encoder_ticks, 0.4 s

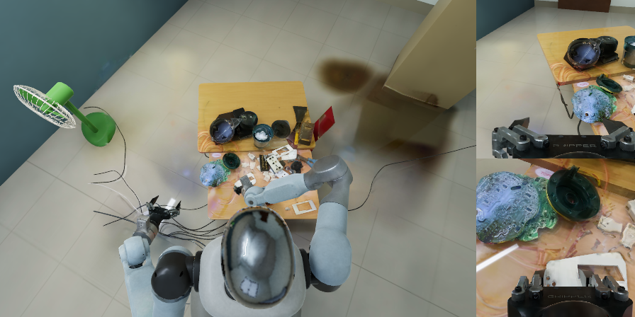R joints 13 70 -97 98 111 4 49, 429 20 20, 47 22 -85, 45 -89 1, 49. L joints 108 -79 -72 -135 -16 34 41, 301 335 244, 78 -20 -59, -25 -97 0, 104. Camera 4 32 1358, 40 -1 -92, -2 -100 0
2191,2845,947,3158,3311,2088,2606,49,3276,1154,1230,513,1867,2430,2510,104

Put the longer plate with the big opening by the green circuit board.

2186,2850,942,3151,3302,2092,2604,63,3276,1154,1230,513,1867,2430,2510,104
